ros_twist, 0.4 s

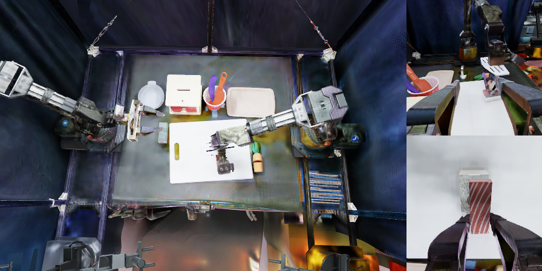R -77 -46 53, 1 2 -100, -18 98 2, 24. L -17 171 229, -2 -100 6, -100 2 2, 46. Camera -285 1 1036, 26 2 -96, 3 -100 -1

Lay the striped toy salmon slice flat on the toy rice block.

right_twist: {linear: {x: 0.000, y: 0.000, z: -0.001}, angular: {x: 0.00, y: 0.00, z: 0.00}}
right_gripper: {position: 0.000}
left_twist: {linear: {x: 0.000, y: 0.000, z: 0.000}, angular: {x: 0.00, y: 0.00, z: 0.00}}
left_gripper: {position: 0.046}
